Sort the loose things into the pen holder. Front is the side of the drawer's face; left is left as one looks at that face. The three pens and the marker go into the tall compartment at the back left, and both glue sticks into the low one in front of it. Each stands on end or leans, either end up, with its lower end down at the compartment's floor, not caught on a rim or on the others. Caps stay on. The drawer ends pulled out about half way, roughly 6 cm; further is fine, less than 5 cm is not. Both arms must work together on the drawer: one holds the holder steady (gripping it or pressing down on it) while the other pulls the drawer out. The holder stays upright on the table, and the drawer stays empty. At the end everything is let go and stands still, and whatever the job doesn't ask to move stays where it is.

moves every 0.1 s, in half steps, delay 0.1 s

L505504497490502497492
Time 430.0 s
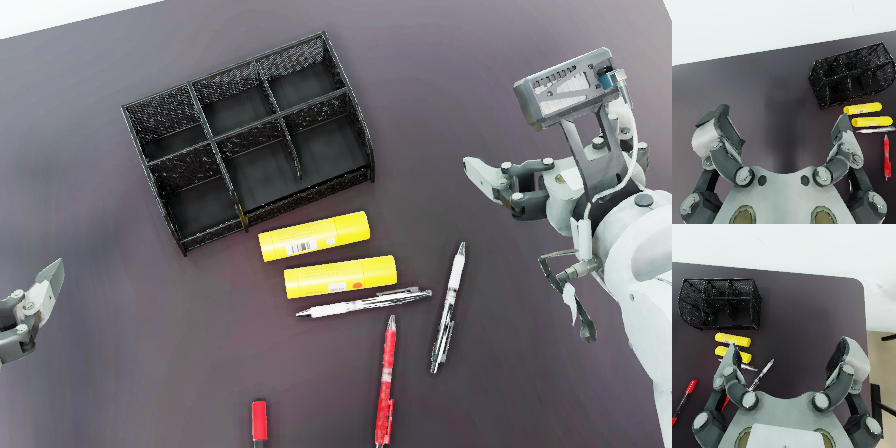C574 R540676323465554576591501541121e585676209 L425674291490555583599499513121e450672169

L508506494480502496492
L526512490475502494483
L548522482469504492487
L559528479471506493480
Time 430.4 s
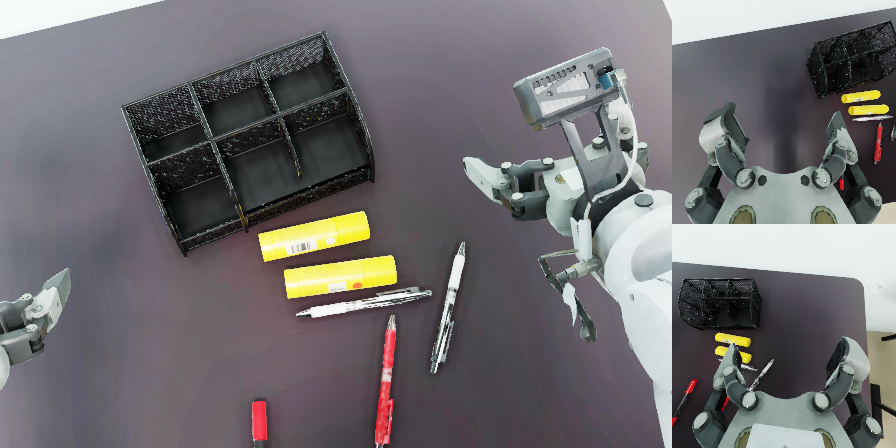C574 R540676323465554576591501541121e585676209 L429677288493569572599497512106e448672174

L559530481477504495486e489498515
L560534477477504495492e420486500
L557536474478506497488
L553538473479506500489
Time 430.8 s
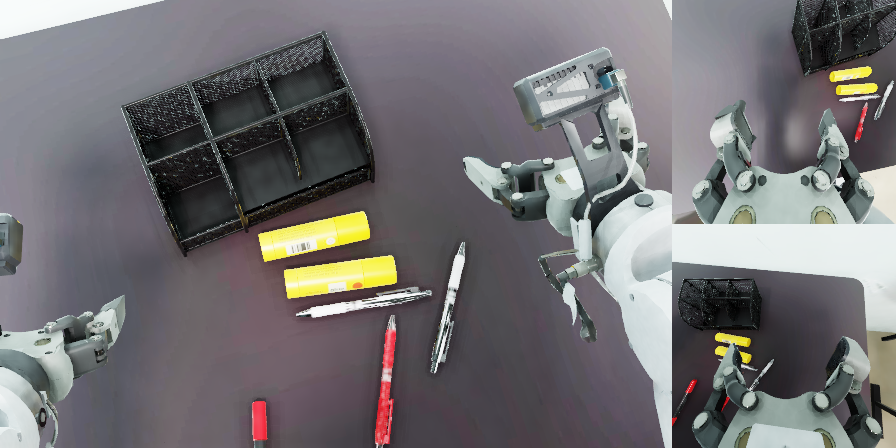C574 R540676323465554576591501541121e585676209 L442684283499581559599493511088e440670177

L553538473479506500493e378444526
L531524483487506502500e421458525
L528524486489506503460
L547534479484502497460
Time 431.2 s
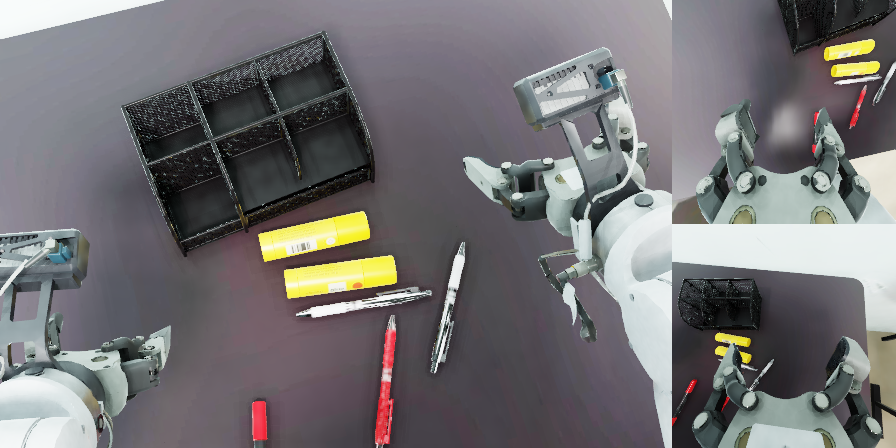C574 R540676323465554576591501541121e585676209 L451691278502588548599493509073e419661181

L557542472480504496467e458466545
L531526483487504500486e466470535
L528526486487504500495
L544536481482502496500
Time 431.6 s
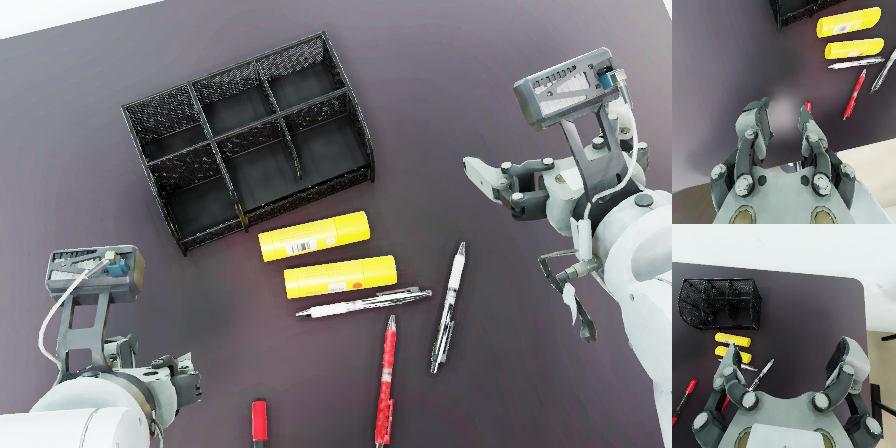C574 R540676323465554576591501541121e585676209 L460697273505592538599491509035e413657187

L556544476478504495500e496486545
L531526487488504498500
L529528488488502498500
L539540483480502496500
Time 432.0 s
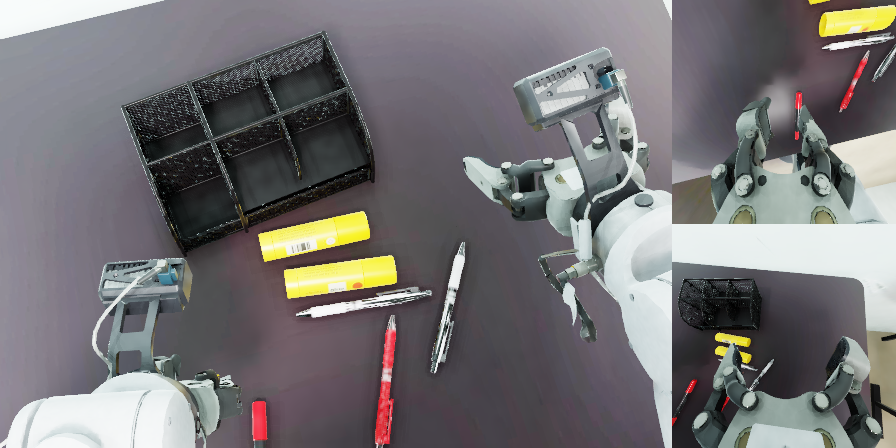C574 R540676323465554576591501541121e585676209 L469705269508596527599489508035e413655194

L542542480480504496500e511496537
L529530488486502498500
L519526493486502498500
L514526494486502498500
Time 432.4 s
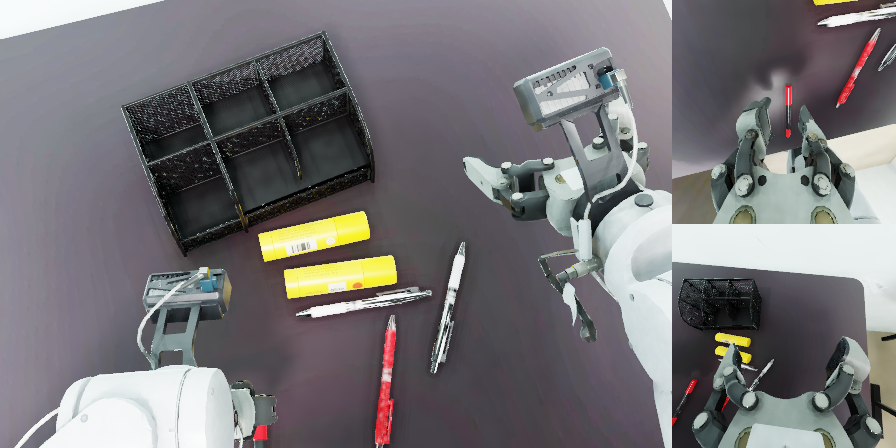C574 R540676323465554576591501541121e585676209 L476712266511598514599488508035e416655199

L510522495488502498500e498488525
L510518495490502497500e492484525
L499514502494500500500
L501514498494500500500
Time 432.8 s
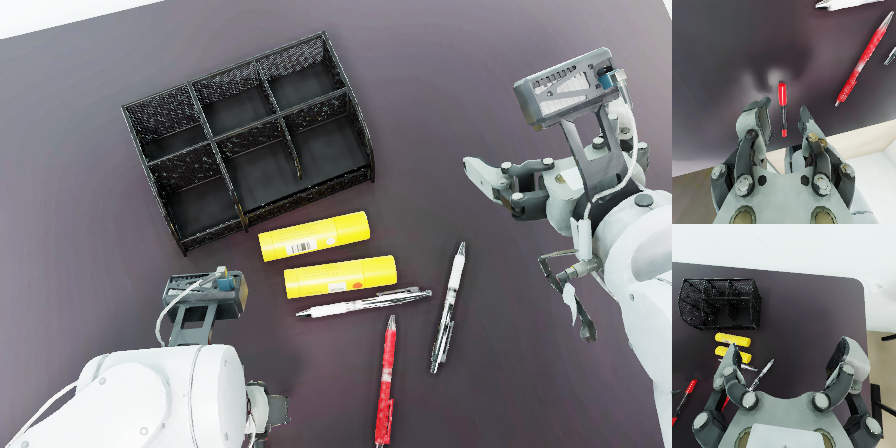C574 R540676323465554576591501541121e585676209 L478716265513599506599486508035e417654203

L507514498494502500500
L508514496494502500500e495486522
L507510498494500498500e491480522
L496506501
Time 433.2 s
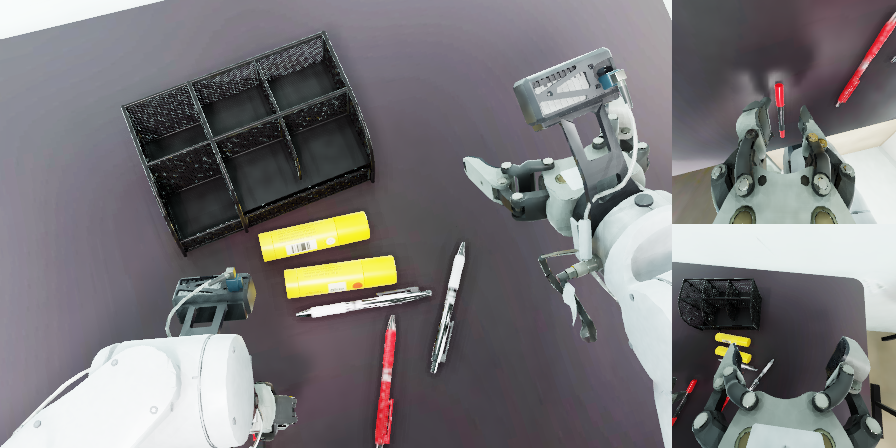C574 R540676323465554576591501541121e585676209 L480719264515599501599485508035e417653206

L496502501
hold
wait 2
L496518499
L495532496
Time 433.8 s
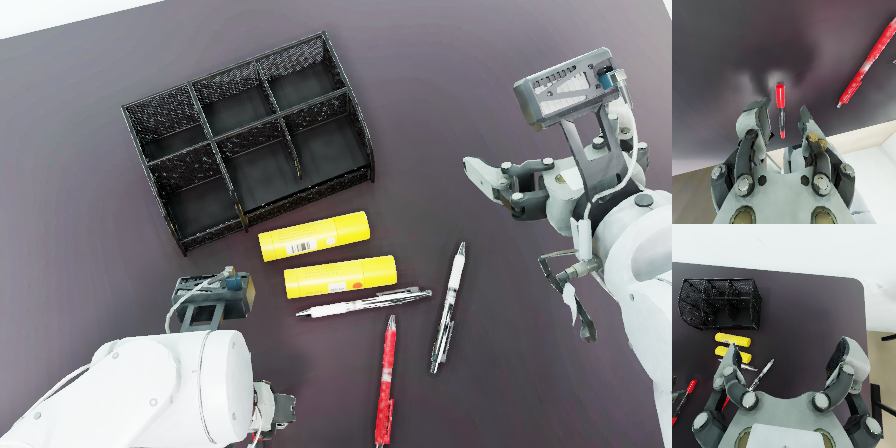C574 R540676323465554576591501541121e585676209 L479720264514599502599486508035e417652206

L498536493497498501500
L502522494
L503518497e498494506
L503518499e496494507
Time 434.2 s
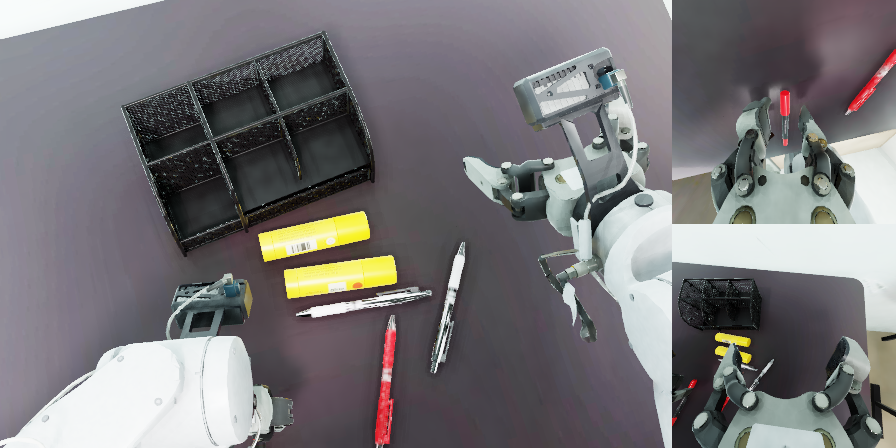C574 R540676323465554576591501541121e585676209 L480726263514599501599486509035e418653205

L496516499
L498516499
L503516499
L503512497
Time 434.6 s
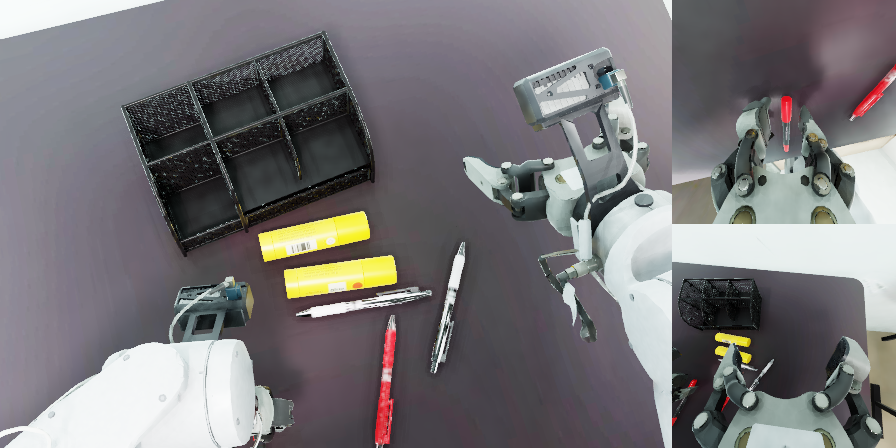C574 R540676323465554576591501541121e585676209 L479728264513599501599487509035e417653206

L503508499500500500465
L503510499500500500465
L503508497498500499479
L503506497498500499488
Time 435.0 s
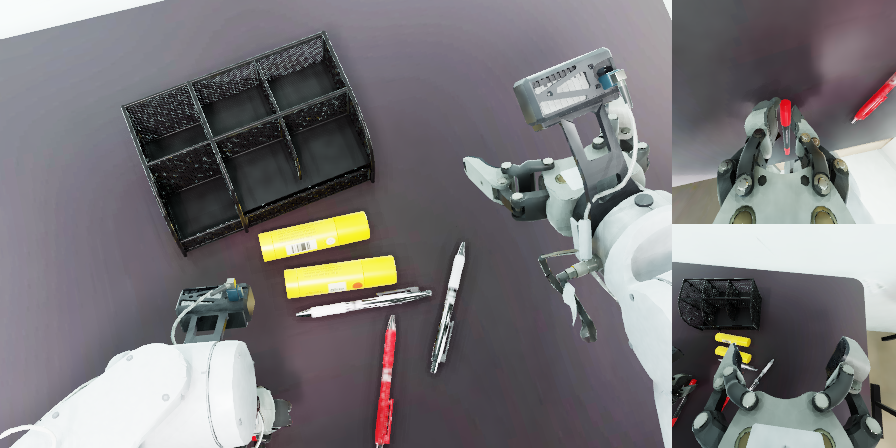C574 R540676323465554576591501541121e585676209 L479729264513599501599487509013e418654206

L501506496500500500488
L501506496500500500488
L501506496e497496503
L501506496e497496503
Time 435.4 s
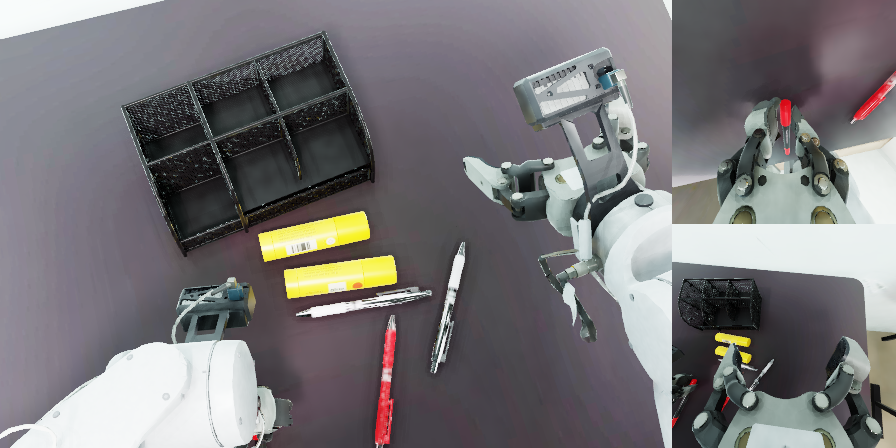C574 R540676323465554576591501541121e585676209 L479729264514599502599486510013e418654206

L499506496
L499506496
L499506496
L496480499
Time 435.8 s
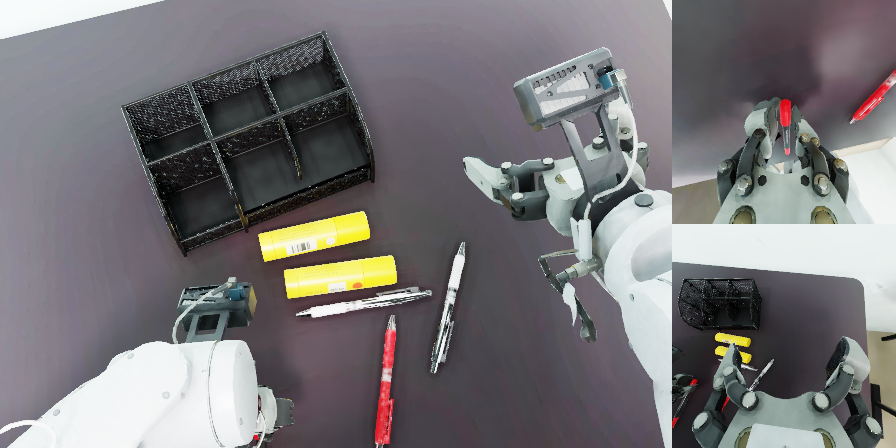C574 R540676323465554576591501541121e585676209 L479729264514599502599486510013e417653207

L494452504502502501490
L493420529515504500490
L492406546525504500490
L489404561531504502490
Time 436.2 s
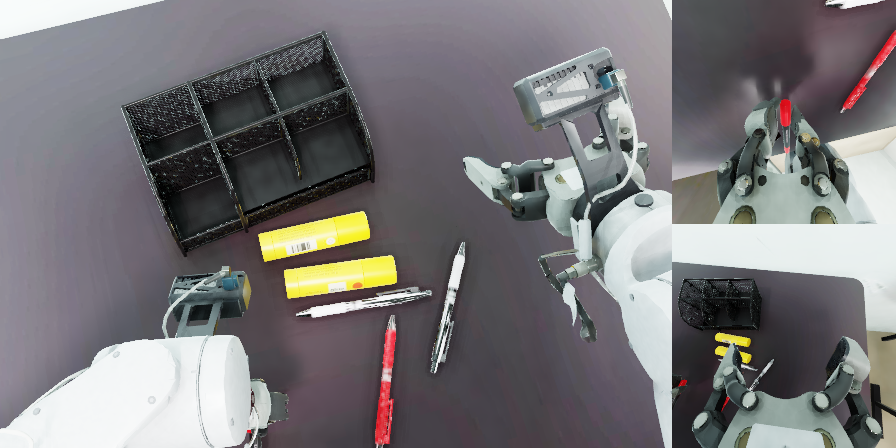C574 R540676323465554576591501541121e585676209 L478716268514599509599486507013e414648208

L485408567531504502490
L484414577531506502490
L482422582531506502490
L481428586531504502490
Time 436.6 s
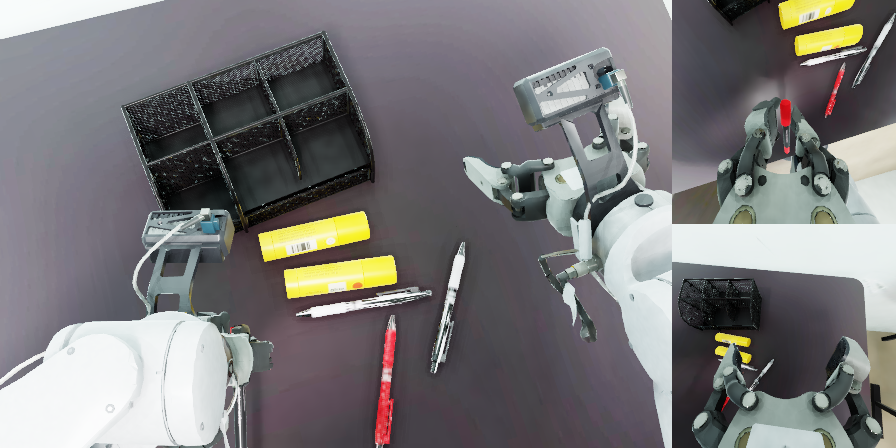C574 R540676323465554576591501541121e585676209 L475701281513595527599486500013e410644210

L478432589531504502490
L478446581527504500490
L479458571521502500490
L482462563518502502490
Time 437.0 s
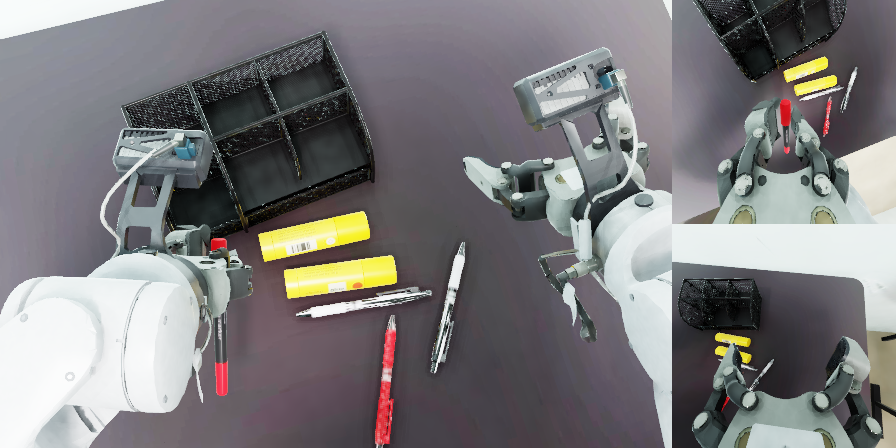C574 R540676323465554576591501541121e585676209 L472689298514588545599487494013e409641212

L485462567521502500490
L484466568521502500490
L483468566521502500490
L484468568521502500490
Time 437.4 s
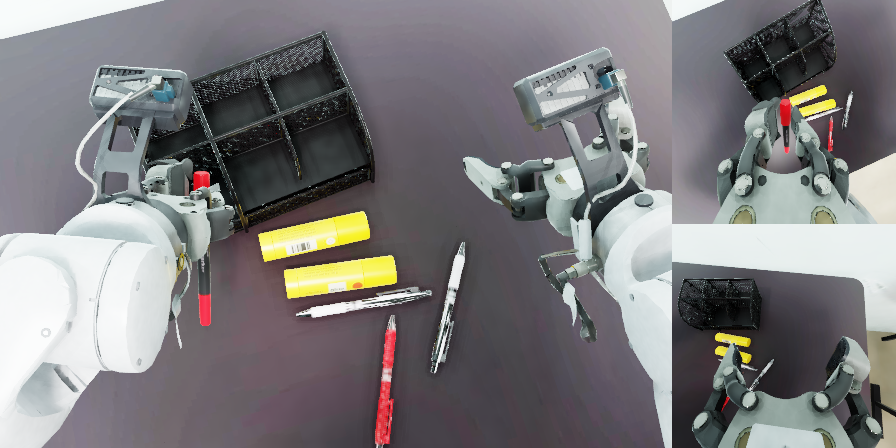C574 R540676323465554576591501541121e585676209 L468682311514581557599489490013e410640214

L484470568521502500490
L482470568523502501490
L481474567525504502490e515514505
L482476570525504502490e517516506
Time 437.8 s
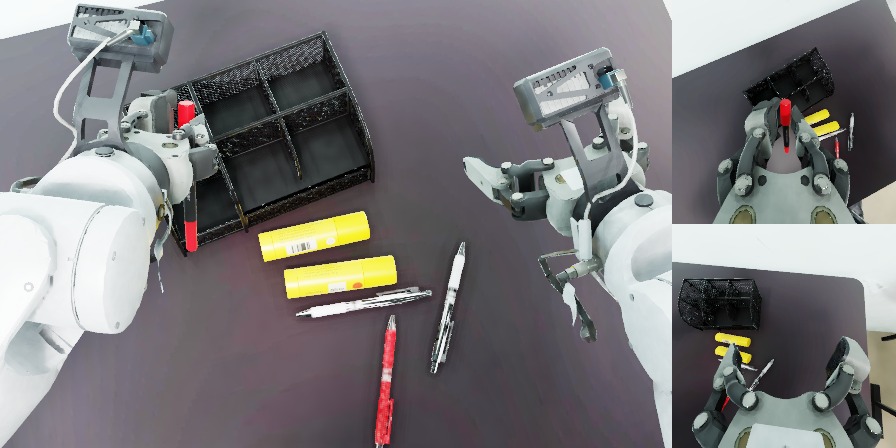C574 R540676323465554576591501541121e585676209 L465675326516570569599492486013e412640216

L483484560521502498490
L485486552521502498490
L486490544521502500490
L489494534516502501490
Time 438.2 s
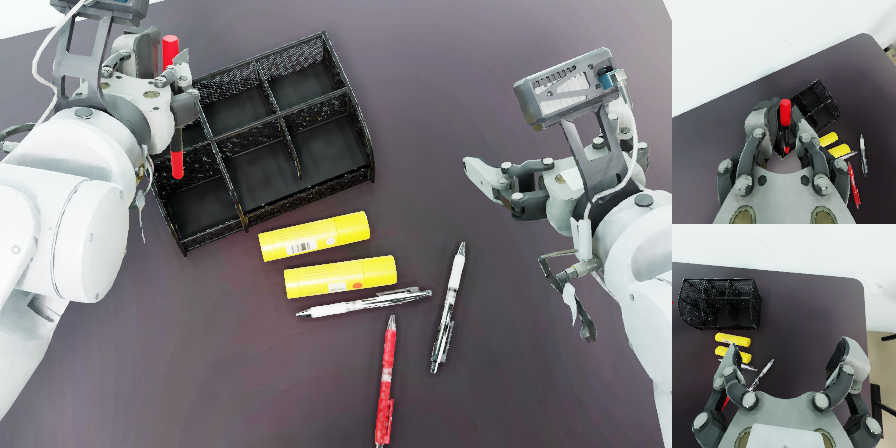C574 R540676323465554576591501541121e585676209 L462671338517557580598495482013e414642217

L491496527513502500490
L495498515506502500490
L496500511510502501490
L497496516516502501490
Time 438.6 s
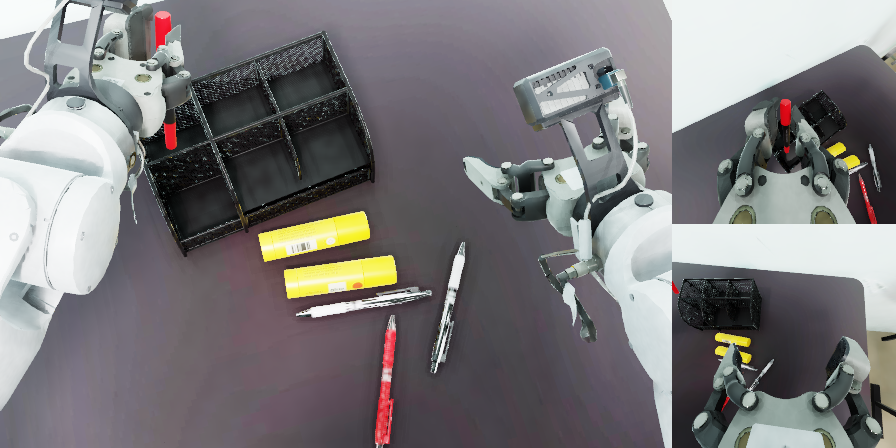C574 R540676323465554576591501541121e585676209 L460670343519550585598497480013e415643217

L494502513513502500490
L494502511513502500490
L496500511513502500490
L497506503521504500490
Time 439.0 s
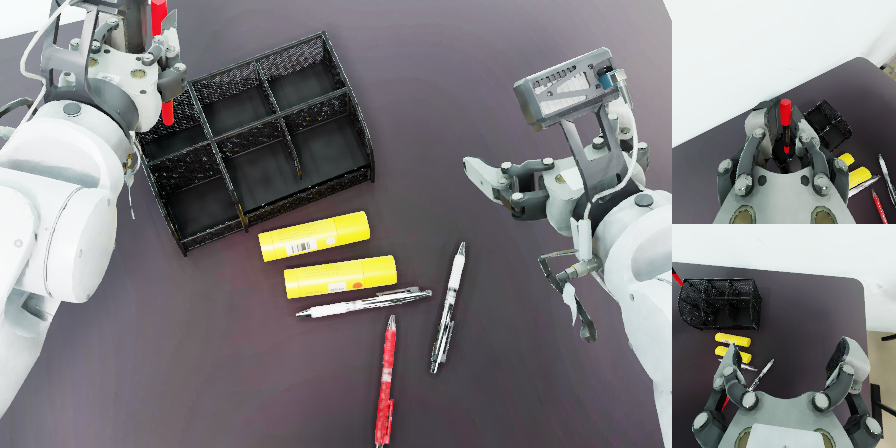C574 R540676323465554576591501541121e585676209 L459669346520541589598500478013e415645215

L497508497531504502490
L494516492516502501490
L498516493
hold
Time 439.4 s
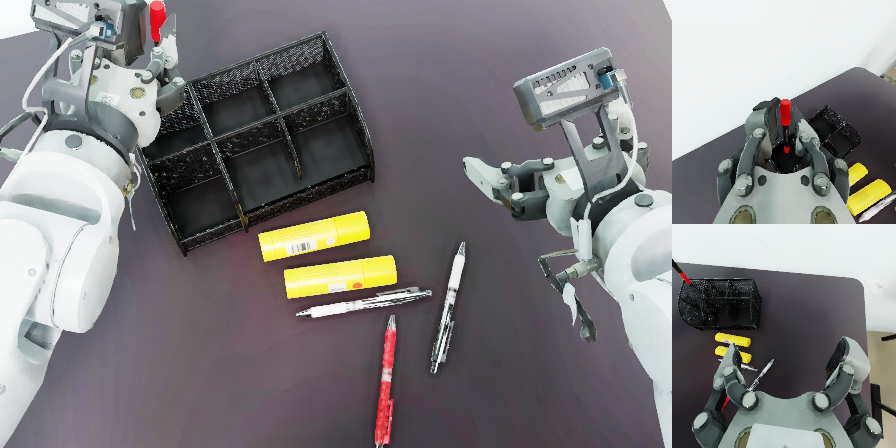C574 R540676323465554576591501541121e585676209 L459670346522528594597504476013e415648212

hold
L500518500
L500536500
L503560497
L505570497
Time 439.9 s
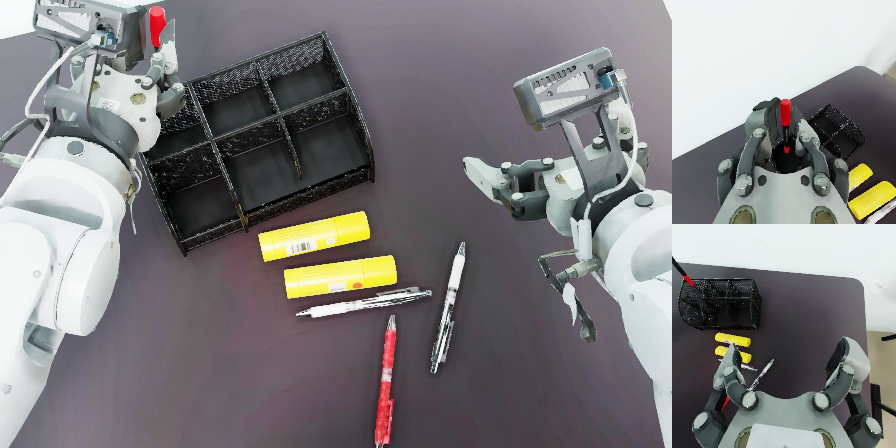C574 R540676323465554576591501541121e585676209 L458674346522527594597504476013e416649212

L505548497
L503542497
L504542499
L503552497
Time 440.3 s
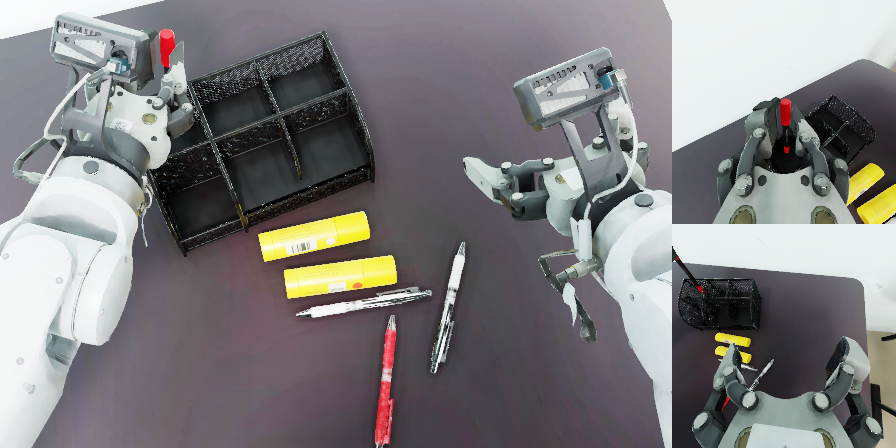C574 R540676323465554576591501541121e585676209 L459683346522527594597504476013e419651212

L504528499
L504522499
L504522499
L505526497
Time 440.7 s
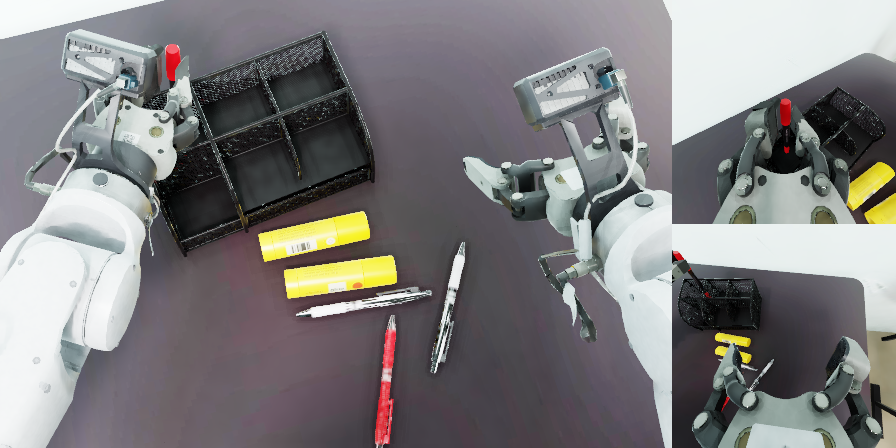C574 R540676323465554576591501541121e585676209 L459689346522527594597504476013e421652212

L504520499
L504518499
L504518499
L505518497
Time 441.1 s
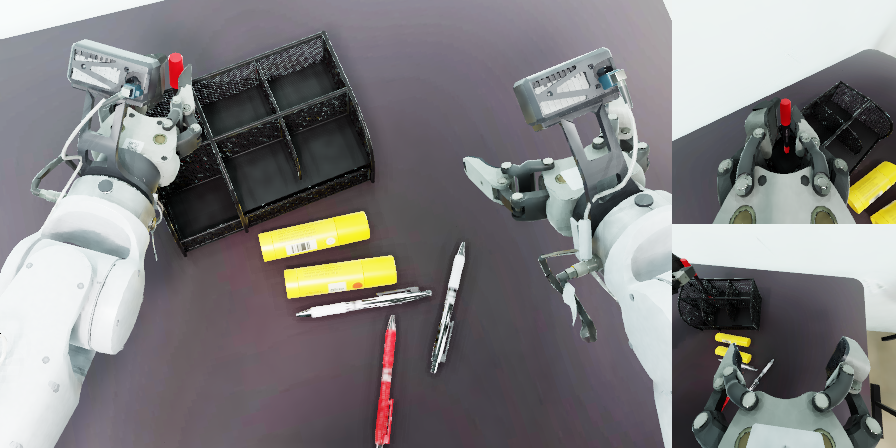C574 R540676323465554576591501541121e585676209 L459693346522527594597504477013e423653212

L505516497
L503510499500500500518
L504506499500500500518
L504504499500500500514
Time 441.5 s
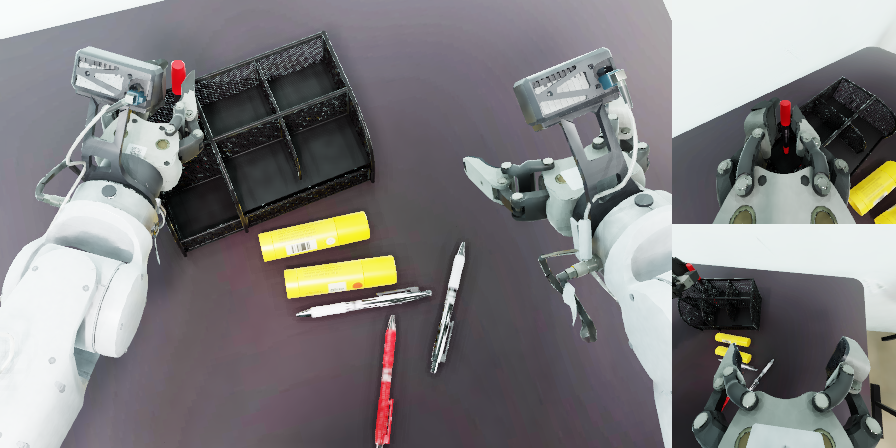C574 R540676323465554576591501541121e585676209 L459695346522527594597504477021e424654212

L503504499
hold
hold
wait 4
R493500521500504500471 L503482478
